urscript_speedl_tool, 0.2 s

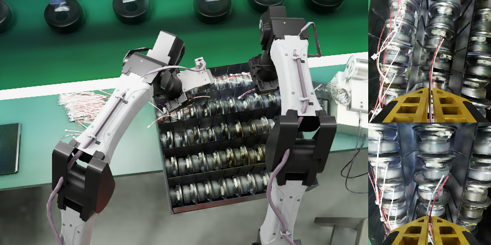R 192 790 429, -1 100 2, 19 2 -98, 2. L -5 788 398, 42 89 16, 33 1 -95, 3. Camera 919, -2 92 38, 100 2 0

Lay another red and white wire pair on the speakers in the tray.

speedl(in_tool([-0.003, 0.001, -0.005, 0.00, 0.00, 0.00]), a=5) # right
rq_move(255) # right
speedl(in_tool([-0.001, 0.002, 0.000, -0.01, -0.02, -0.01]), a=5) # left
rq_move(255) # left
